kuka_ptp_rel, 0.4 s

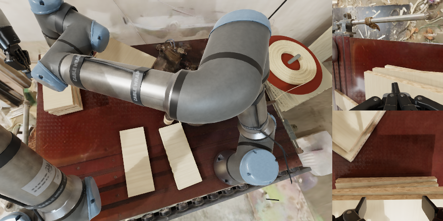R joints -34 -130 -67 -63 97 143, 531 230 139, -1 20 -98, -100 -5 0, 88. L joints -76 -121 -76 -109 94 -81, 531 380 156, -58 -8 -81, 81 3 -58, 0. Camera 88 0 747, 31 -18 -93, -23 -97 11

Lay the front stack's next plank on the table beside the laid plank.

R: PTP_REL {A1 -0.13, A2 -0.62, A3 1.15, A4 -0.55, A5 0.02, A6 -0.13}
L: PTP_REL {A1 0.17, A2 -0.71, A3 1.14, A4 -0.73, A5 -0.01, A6 -0.42}
